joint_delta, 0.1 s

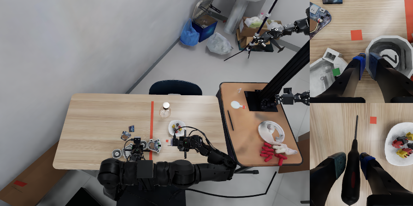R joints 34 76 -66 108 25 39 -23, 221 -185 142, 18 35 -92, 98 -3 18, 19. L joints 15 -6 25 90 -5 25 29, 250 79 37, 66 0 -75, -1 -100 -1, 4. Camera -127 -34 1291, 49 1 -87, 2 -100 1

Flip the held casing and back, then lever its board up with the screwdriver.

R506500492500500498501481 L490504502480490494489496
